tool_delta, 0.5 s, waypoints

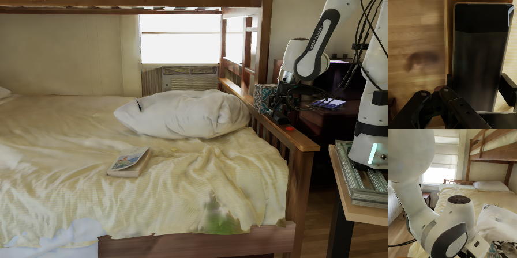R 384 382 1379, -12 97 19, -99 -10 -11, 57. Camera 590, 0 31 95, 100 -1 0

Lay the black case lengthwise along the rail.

R501501497500500500460
